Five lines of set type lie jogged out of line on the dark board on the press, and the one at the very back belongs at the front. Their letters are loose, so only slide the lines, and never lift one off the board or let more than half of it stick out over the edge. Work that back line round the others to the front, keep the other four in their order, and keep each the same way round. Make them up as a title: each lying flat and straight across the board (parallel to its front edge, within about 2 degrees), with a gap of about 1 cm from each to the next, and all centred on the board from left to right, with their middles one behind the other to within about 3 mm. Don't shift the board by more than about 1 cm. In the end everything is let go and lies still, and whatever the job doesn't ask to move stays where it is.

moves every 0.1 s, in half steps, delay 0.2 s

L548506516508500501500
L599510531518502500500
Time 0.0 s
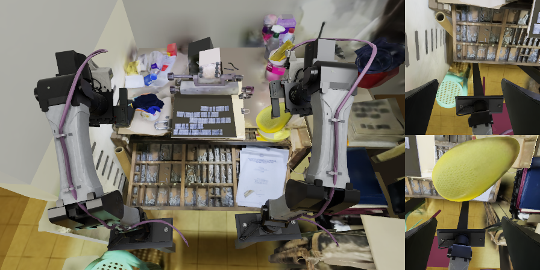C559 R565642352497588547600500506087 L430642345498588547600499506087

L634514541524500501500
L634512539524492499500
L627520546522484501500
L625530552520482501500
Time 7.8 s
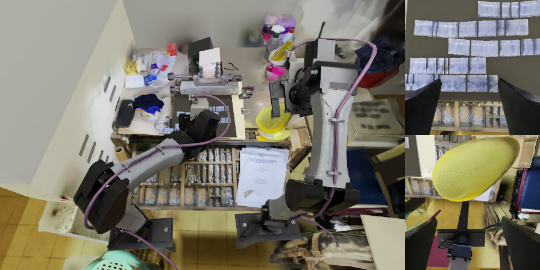C559 R565642352497588547600500506087 L493681364497556583600504501078

L473548489486498512500
L502550486485502508500
L531552482481508504500
L529520492490504503500
L522488505500500502500
L520464502502502498500
L520440502504502497500
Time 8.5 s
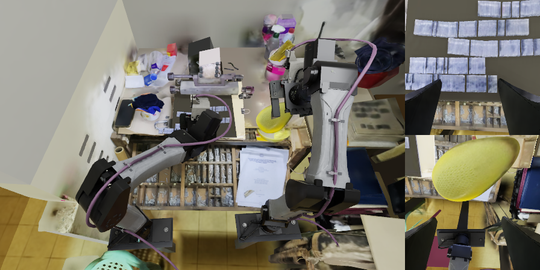C559 R565642352497588547600500506087 L494681364495557582600505502077

L559458528502502496500
L598484551502502498500
L628508569
L633524567
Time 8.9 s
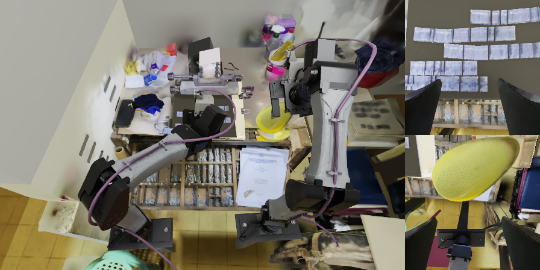C559 R565642352497588547600500506087 L499675366497557582600505501077

L596528550
L559536532502498496500
L523540513
L511544505498500502500
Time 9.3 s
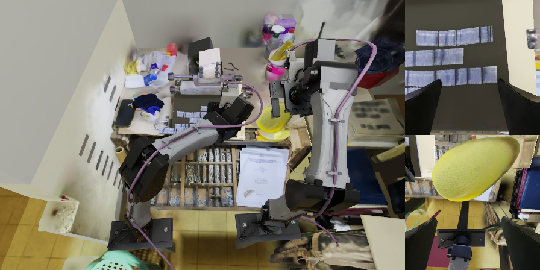C559 R565642352497588547600500506087 L518681375497559581600507499077

L507556495491502505500
L504570484485504508500
L505582478479506507500
L507596475475508509500
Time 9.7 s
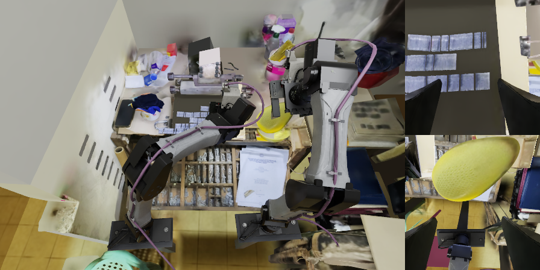C559 R565642352497588547600500506087 L520681376498556583600504500077

L507594475477508509500
L505592476477506509500
L505594474477506509500
L505592474477506509500
L505592476477506509500
L505592476477506509500
L505592474477506509500
L505592474477506509500
L490578481481502510500
L475564487485500510500
L463552493488496513500
L454538496492494513500
L444542497490496513500
L436542498489498511500
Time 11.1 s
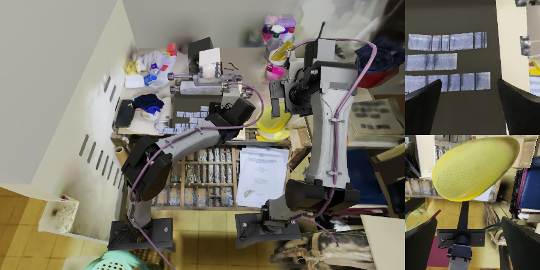C559 R565642352497588547600500506087 L519681376498556583600504500077

L434542498489498511500
L430542497487498510500
L430544497487498510500
L430544497487498510500
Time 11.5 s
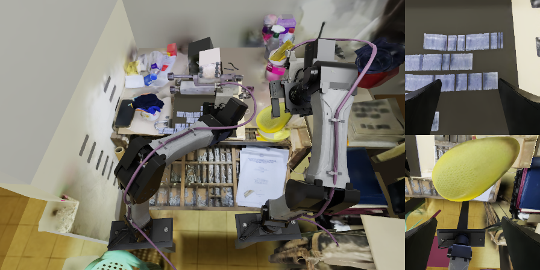C559 R565642352497588547600500506087 L513681376497556583600504501078

L436552494486498512500
L440562493484498516500
L453562490482498516500
L459560491482498516500
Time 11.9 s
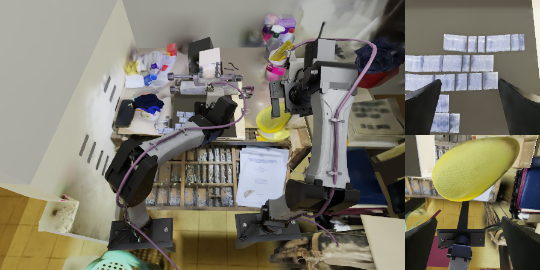C559 R565642352497588547600500506087 L506681377496556583600504502078

L463560491484498514500
L465558492484498514500
L463560489484498514500
L463560491484498514500
L463560489482498514500
L465560490482498514500
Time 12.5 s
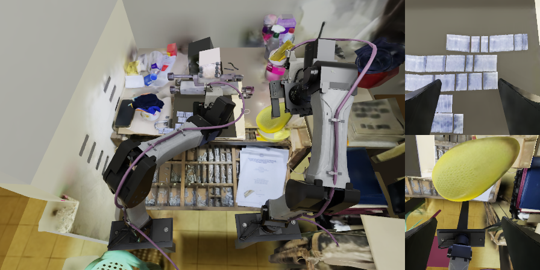C559 R565642352497588547600500506087 L505681377496556583600504502078

L465560492484498514500
L465550494486498512500
L461542493489498511500
L444542493489498511500
L430542495487498510500
L424544495487496510500
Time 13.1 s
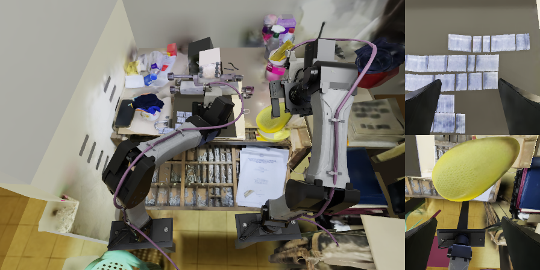C559 R565642352497588547600500506087 L504681377496556583600504502078

L424544495487498510500
L435554490484498512500
L439562486482498516500
L453562486482498516500
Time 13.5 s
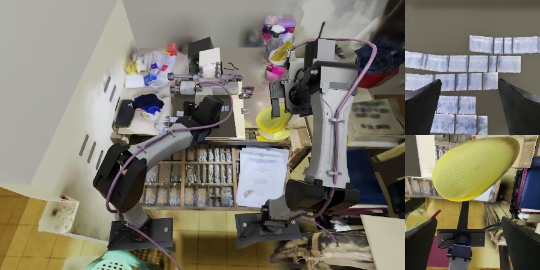C559 R565642352497588547600500506087 L496681378495556583600503503078

L459562487482498514500
L463560487482498514500
L463562487482498514500
L463562487482498514500
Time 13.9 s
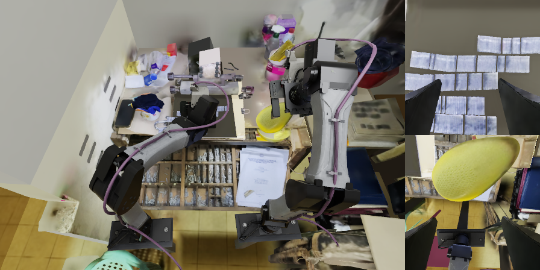C559 R565642352497588547600500506087 L494681378496556583600503503078

L463562487482496514500
L463562487482496514500
L465560488482496514500
L500564484481502510500
L537566480479508503500
L535530494490504503500
L526496505500500500500
L522470503500502498500
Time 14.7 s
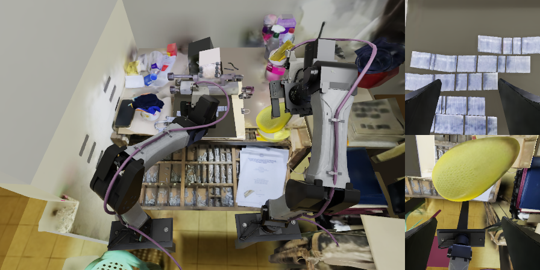C559 R565642352497588547600500506087 L494681378494557582600504504078

L522442501502504496500
L561462530502510496500
L598490555500516500500
L589540547496512503500
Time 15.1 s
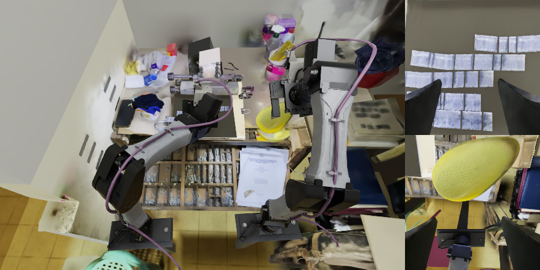C559 R565642352497588547600500506087 L496678378494557582600505503078

L558582523491508507500
L528568505492506503500
L516554498492504501500
L510564487485506504500
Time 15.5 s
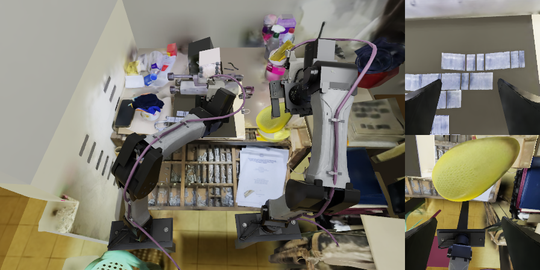C559 R565642352497588547600500506087 L507681384498557582600505499077

L510576481481508506500
L509588475477508505500
L510600471475510507500
L510600471475510507500
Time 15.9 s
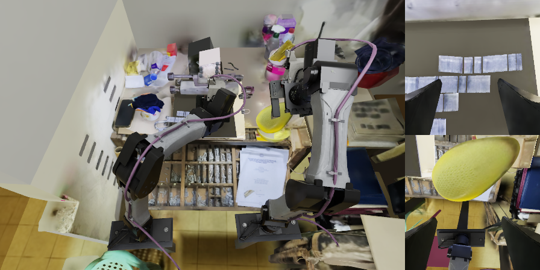C559 R565642352497588547600500506087 L508682385498556583600504500077

L510598471473510507500
L510598471473510507500
L510598471473510505500
L510598471473510505500
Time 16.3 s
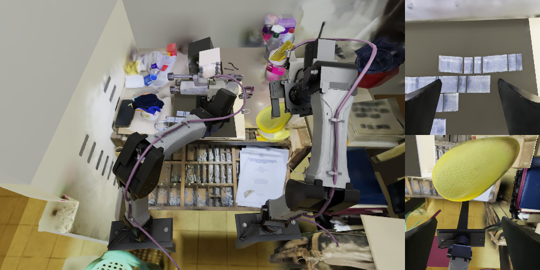C559 R565642352497588547600500506087 L508682385498556583600505500077

L510598471473510507500
L510598471473510507500
L510598471473510505500
L493586477477508507500
L478574481479506509500
L478556485483508508500
L477538489489508509500
L463536489489510509500
L453534492491512509500
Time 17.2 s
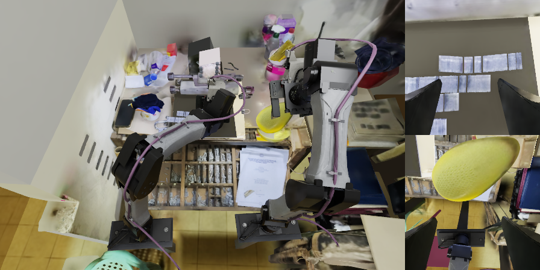C559 R565642352497588547600500506087 L507682385499556583600505498077

L442534493489510507500
L442534495489508507500
L440534498489502509500
L439534502489498509500
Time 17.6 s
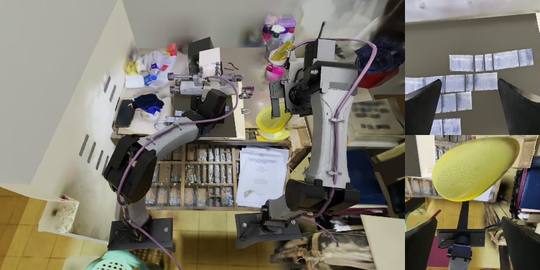C559 R565642352497588547600500506087 L502681384503556583600504494078

L443542501489496511500
L446550495486494512500
L447560491484492512500
L445568489482492514500
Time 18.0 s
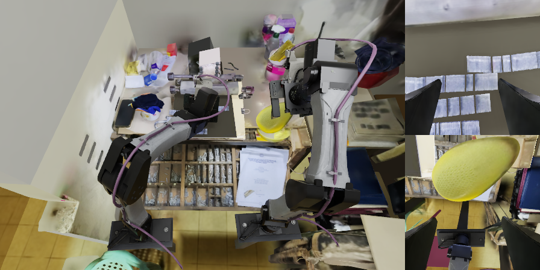C559 R565642352497588547600500506087 L497681386503556583600504494078

L449566488482492514500
L453566488482492514500
L457566487482492514500
L457566487482492514500
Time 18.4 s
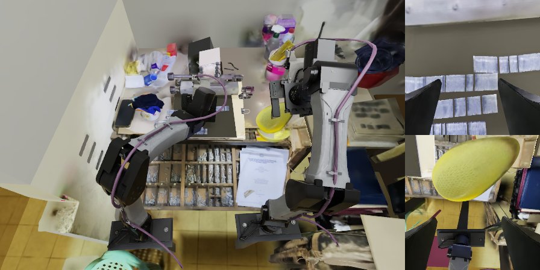C559 R565642352497588547600500506087 L495682386502556583600505495078

L457566487482492514500
L457566487482492514500
L457566487482492514500
L457566487482492514500
L496572481479500507500
L535578476477508503500
L533538492488504500500
L527498507500500500500
L524468503500502500500
L522438501502502498500
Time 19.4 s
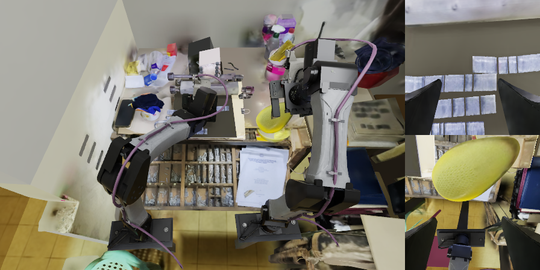C559 R565642352497588547600500506087 L495682386501556583600505496077

L522454519503500490491
L524482535502498482491
L524504537499496480484
L528512538497496475489
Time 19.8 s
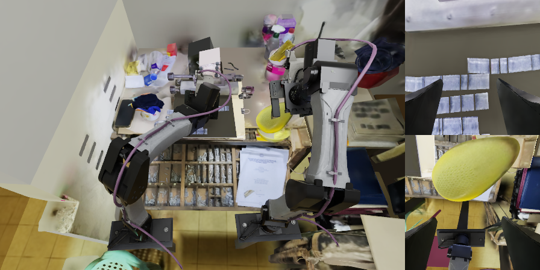C559 R565642352497588547600500506087 L497677386501557582600505495074

L524534531496498481494
L523552525496500487500
L514560514493502495500
L506566501488502500500
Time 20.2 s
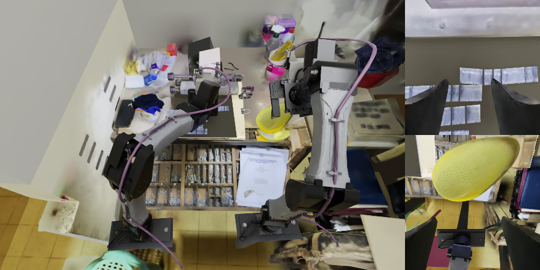C559 R565642352497588547600500506087 L500680390504557582600496498059

L497568490485504506500
L494582483481504508500
L491594479476506511500
L489606472472506515500
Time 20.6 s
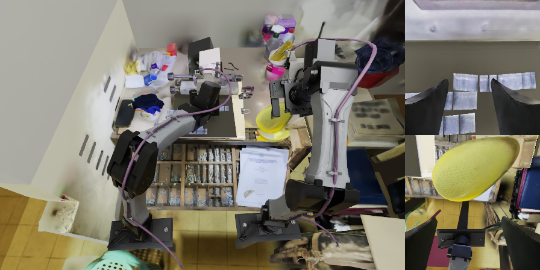C559 R565642352497588547600500506087 L502681392505556582600494498059

L487606472472506515500
L487604474474504515500
L487604474474504515500
L487604472472506515500
L487604472472506515500
L487604474474506515500
L489602474474506513500
L487604472474506515500
L503600472474510513500
L522596470474516511500
L532586474477518509500
L541574477479520507500
L542558483485518506500
L540544489489516505500
L544544487487512506500
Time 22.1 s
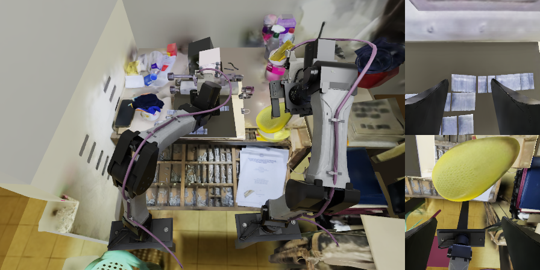C559 R565642352497588547600500506087 L502681392506556583600493498058

L552546488487510506500
L562546490489508505500
L562548488489508505500
L562550488488508502500
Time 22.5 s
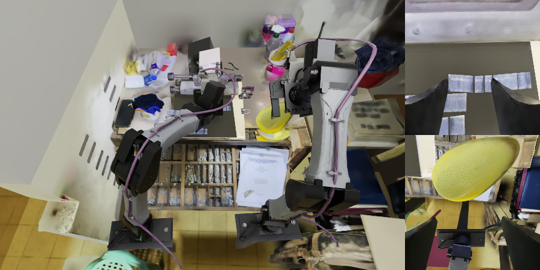C559 R565642352497588547600500506087 L506681392506556583600494496059

L560552485486510502500
L557562479484512502500
L554572472479514503500
L550582468477516503500
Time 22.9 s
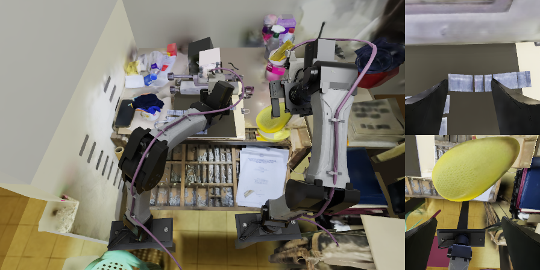C559 R565642352497588547600500506087 L512681393506556583600495496059

L553592462473520503500
L549592464475520503500
L547590464475520503500
L545590463475520503500
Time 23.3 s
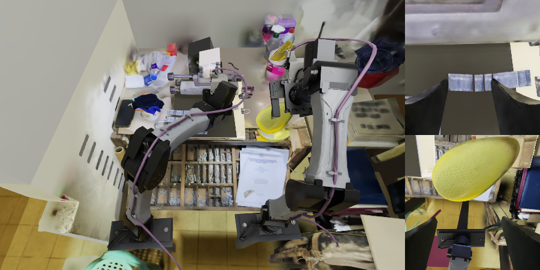C559 R565642352497588547600500506087 L514681392506556583600495496059

L545590463475520503500
L545590463475520503500
L545590463475520503500
L545590463475520503500
L545590463475520503500
L508584471477514509500
L469578478480506516500
L473536491489504509500
L482496500498502502500
L488468500500502502500
L490442501500502502500
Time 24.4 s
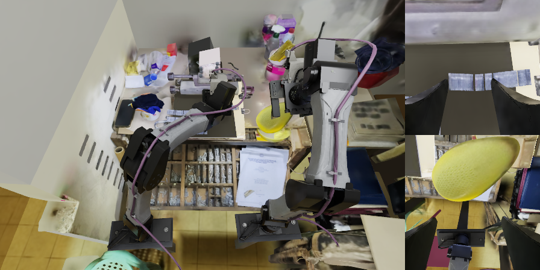C559 R565642352497588547600500506087 L514681392507556583600494496059

L512460514496500503488
L538478531496498503488
L555498543493496505480
L557528541487492510486
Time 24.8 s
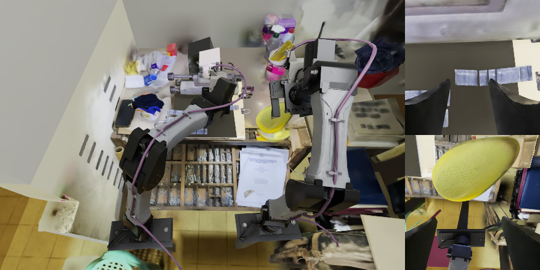C559 R565642352497588547600500506087 L513677392505559581600497496050

L551552531491494507492
L541560525498496500500
L521554511498498500500
L514552502494500501500
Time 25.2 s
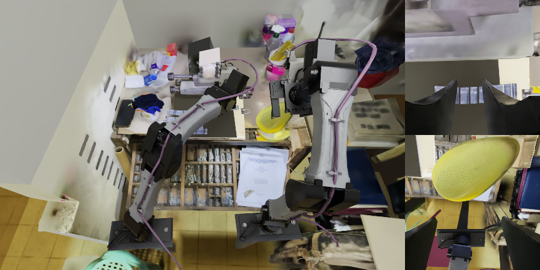C559 R565642352497588547600500506087 L520681398500564577600502498034

L509564493489502505500
L508578487485504508500
L506592481481504510500
L507604477476506511500
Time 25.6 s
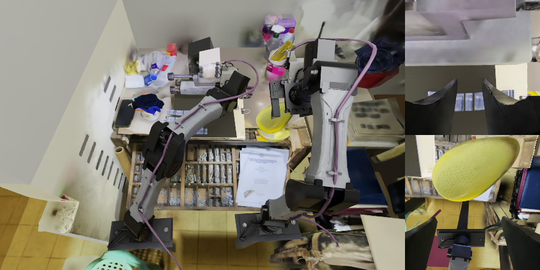C559 R565642352497588547600500506087 L521682399500563578600500499034

L507604477476506511500
L507604477478506511500
L505604478478506511500
L505604476478506511500
L505604478476506511500
L505604478476506511500
L505602478476506511500
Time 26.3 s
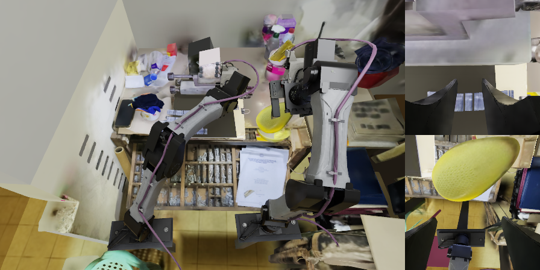C559 R565642352497588547600500506087 L521682399500562578600500500033

L505602478476506511500
L519602464471510508500
L535602448463516505500
L543598433451514504500
L549596415441516503500
L547586417445514501500
L542574423452512498500
L534572424462510499500
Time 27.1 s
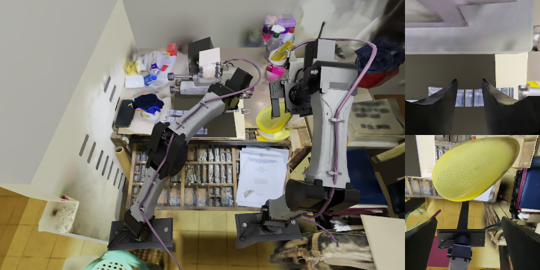C559 R565642352497588547600500506087 L521682395499570571600501500033

L526568425472508500500
L523566414475508503500
L522566402475510505500
L522566420475510505500
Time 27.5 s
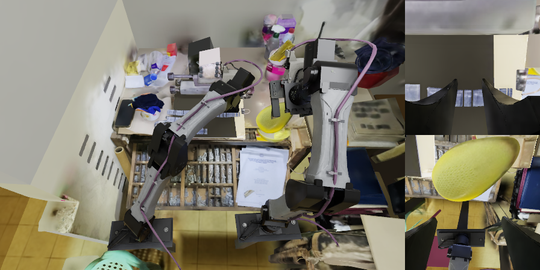C559 R565642352497588547600500506087 L522683389499577564600500501033

L520566438477510505500
L516566454477510505500
L516566456477510505500
L516566456477512505500
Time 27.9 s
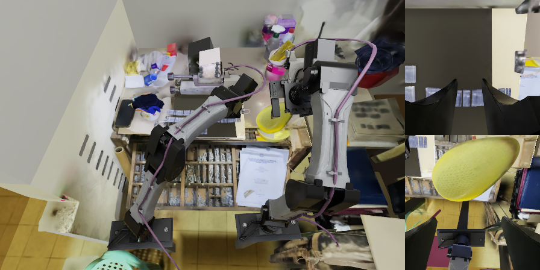C559 R565642352497588547600500506087 L523683383499577564600500501033

L516566456477512505500
L516566456477512505500
L516566456475512505500
L516566456475512507500
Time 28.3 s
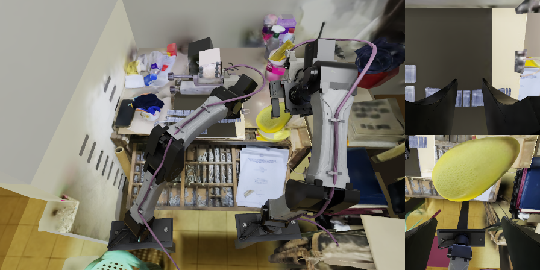C559 R565642352497588547600500506087 L523683383499577564600500501033

L513556445477510505500
L510546433477508503500
L508546416473508503500
L509546410473510503500
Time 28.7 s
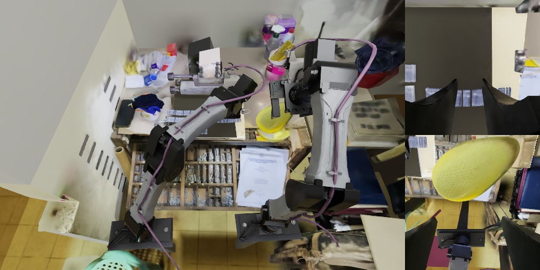C559 R565642352497588547600500506087 L523683382499577564600500502033

L509546410473510503500
L507546410471510502500
L510554417469510504500
L512562421467512504500
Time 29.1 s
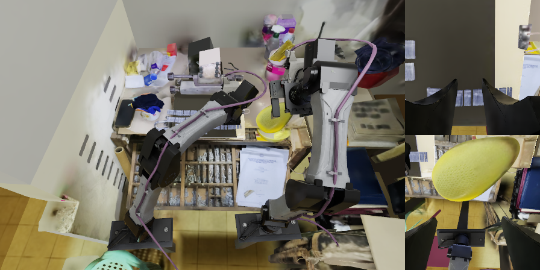C559 R565642352497588547600500506087 L522683374500579561600500501033

L512562435471512504500
L511562441473512505500
L513560447473512505500
L512562449473510505500
